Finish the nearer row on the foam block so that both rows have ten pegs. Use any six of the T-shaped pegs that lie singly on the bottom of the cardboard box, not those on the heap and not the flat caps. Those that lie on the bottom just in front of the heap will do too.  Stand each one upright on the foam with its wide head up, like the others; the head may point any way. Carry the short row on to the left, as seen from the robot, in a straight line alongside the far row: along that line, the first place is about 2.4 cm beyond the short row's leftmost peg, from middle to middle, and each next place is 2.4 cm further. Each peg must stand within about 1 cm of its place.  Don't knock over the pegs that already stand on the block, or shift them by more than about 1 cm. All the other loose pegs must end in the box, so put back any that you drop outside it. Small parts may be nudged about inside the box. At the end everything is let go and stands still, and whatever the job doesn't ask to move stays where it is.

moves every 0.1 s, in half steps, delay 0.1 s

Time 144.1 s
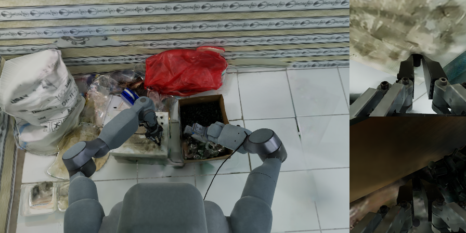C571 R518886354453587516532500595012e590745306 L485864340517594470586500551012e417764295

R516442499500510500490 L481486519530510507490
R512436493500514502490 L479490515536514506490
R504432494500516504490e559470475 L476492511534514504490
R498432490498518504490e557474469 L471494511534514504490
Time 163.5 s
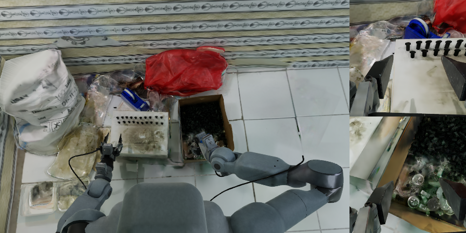C571 R531841336475586544587500549060e626733275 L431845350508534594600500491060e394768211

hold
hold
hold
hold
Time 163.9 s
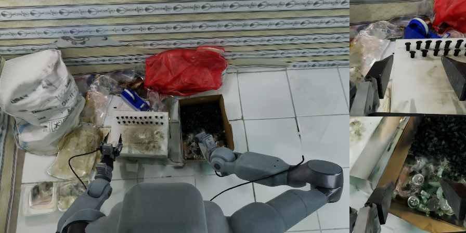C571 R531841336475586544587500549060e626733275 L431845350508534594600500491060e394768211

done
